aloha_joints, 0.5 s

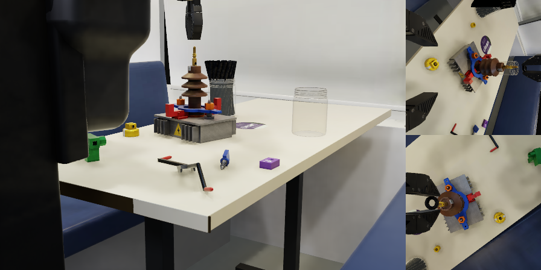R joints -115 -7 100 -70 -24 12 93, 482 72 294, 0 -1 -100, 61 79 -1, 25. L joints -79 125 -88 -137 64 16 -42, 313 302 204, 46 -64 -61, -81 -59 0, 84. Camera -680 -699 297, 83 53 -21, 54 -84 0
[-1.387, 2.173, -1.535, -2.385, 1.112, 0.271, -0.725, 0.78, -1.999, -0.123, 1.741, -1.230, -0.426, 0.209, 1.623, 0.23]

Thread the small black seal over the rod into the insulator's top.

[-1.387, 2.173, -1.535, -2.385, 1.112, 0.271, -0.725, 0.79, -2.017, -0.122, 1.784, -1.232, -0.464, 0.195, 1.588, 0.12]
